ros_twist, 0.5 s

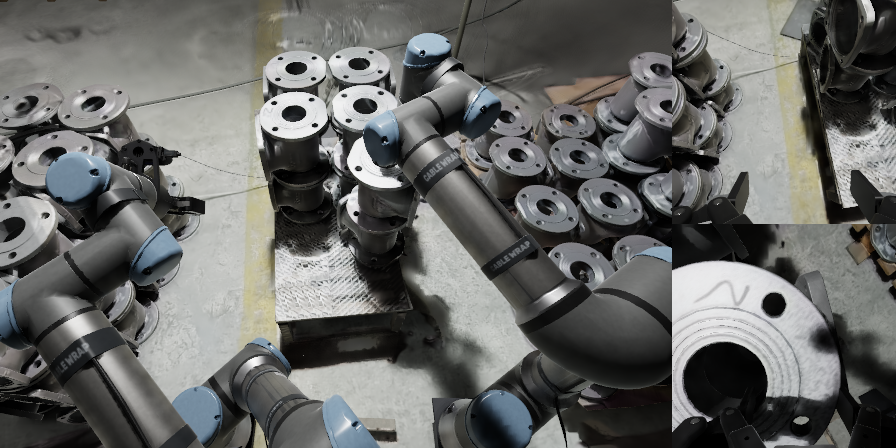R 503 -135 392, 0 0 -100, -49 -87 0, 73. L 370 356 423, 48 0 -88, -1 -100 -1, 88. Camera -99 9 1069, 56 2 -83, 1 -100 -1

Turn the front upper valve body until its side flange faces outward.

right_twist: {linear: {x: 0.026, y: -0.015, z: 0.001}, angular: {x: 0.00, y: 0.00, z: 0.54}}
right_gripper: {position: 0.072}
left_twist: {linear: {x: 0.000, y: 0.000, z: 0.000}, angular: {x: 0.00, y: 0.00, z: 0.00}}
left_gripper: {position: 0.088}
